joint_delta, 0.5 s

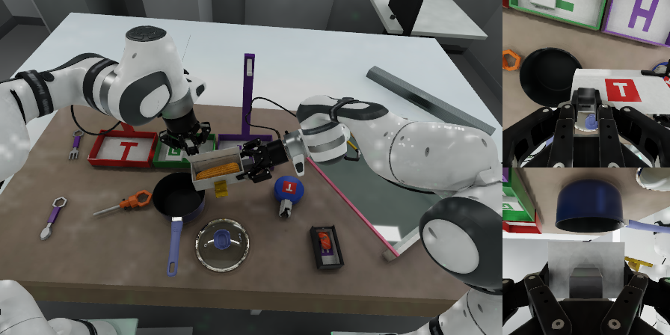R joints 16 16 7 -117 79 113 50, 472 29 175, -22 90 -37, -97 -24 0, 73. L joints -44 -10 12 -119 -1 115 -44, 468 154 257, 4 -10 -99, 26 -96 11, 23. Camera 5 0 851, 57 -2 -82, 4 -100 5

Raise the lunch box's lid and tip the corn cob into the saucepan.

R500500500500500501500460 L504547515551489483544477
